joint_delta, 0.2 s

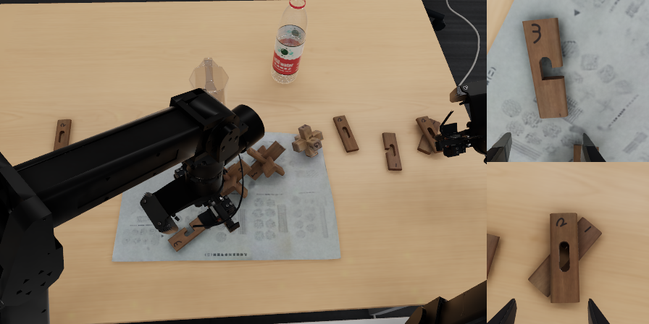R joints -29 97 67 -32 -21 -36, 372 -451 73, 51 10 -85, 18 -98 -1, 45. L joints -46 114 93 -73 1 -168, 241 42 64, -11 6 -99, 85 52 -6, 45. Camera -1 4 704, 46 -5 -88, -5 -100 3

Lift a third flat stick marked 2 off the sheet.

R500500500500500500501 L492507500492473424501
